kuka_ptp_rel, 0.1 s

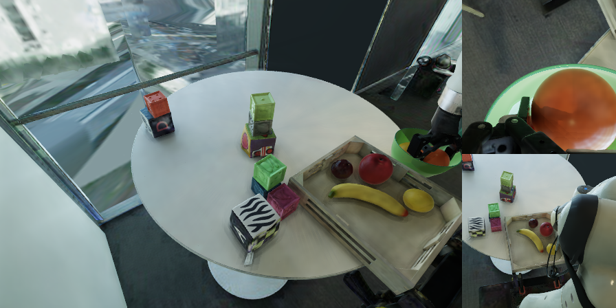R joints -19 8 -9 -147 -17 149 15, 362 -221 59, -16 -10 -98, 44 88 -17, 75. Camera 324 438 505, 58 -38 -72, -55 -83 -1

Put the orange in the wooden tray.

PTP_REL {A1 0.09, A2 -0.01, A3 -0.05, A4 0.02, A5 0.04, A6 -0.05, A7 0.00}
GRIP(75.3)
